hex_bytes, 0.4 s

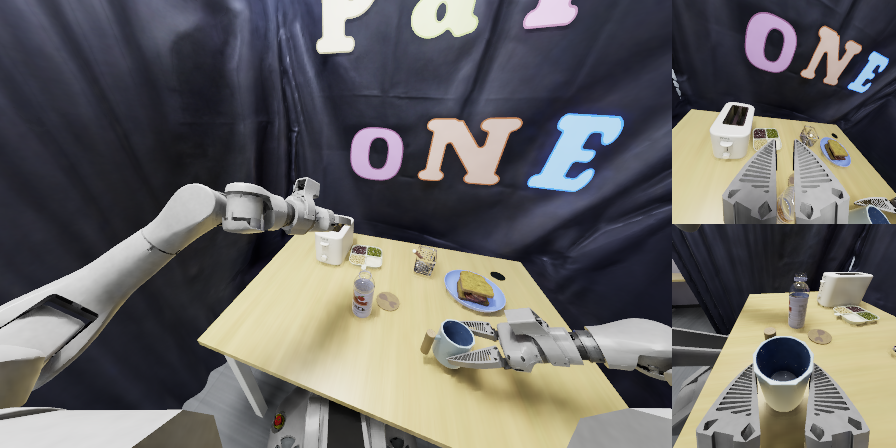R 331 565 310, -74 58 34, 42 0 91, 96. L 24 310 546, 56 48 67, 83 -31 -47, 30. Base. Camera 660, 0 50 87, 100 0 0

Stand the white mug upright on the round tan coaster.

9599D791C77A80A8683F4800800800800800800BE0800800800
